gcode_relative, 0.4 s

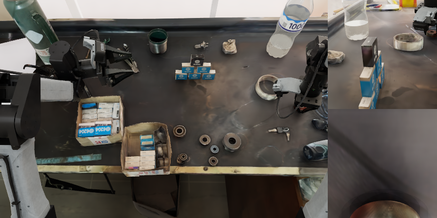R 398 -431 20, -5 -17 -98, 94 -35 1, 37. L 471 135 150, 17 -99 0, -99 -17 -2, 66. Camera -3 0 708, 49 3 -87, 2 -100 -3

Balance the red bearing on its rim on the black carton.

T1 G91 G1 X4.9 Y15.6 Z37.6 A-1.1 B-4.0 C2.2 S32.8
T2 G91 G1 X0.0 Y0.0 Z0.0 A0.0 B0.0 C0.0 S66.3
